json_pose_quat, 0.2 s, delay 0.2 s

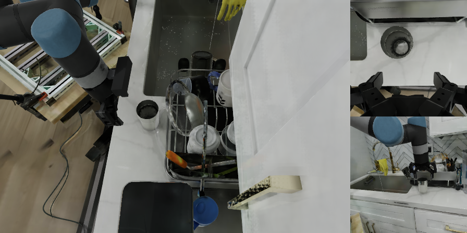R 542 -105 383, 17 13 -98, 61 -79 0, 85. Camera 866 -243 951, -30 34 -89, 75 66 -1
{"arm": {"position": [0.542, -0.105, 0.383], "rotation": [0.034, -0.941, -0.322, -0.101], "gripper": 0.085}}

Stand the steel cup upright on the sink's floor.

{"arm": {"position": [0.557, -0.075, 0.379], "rotation": [0.035, -0.941, -0.321, -0.100]}}
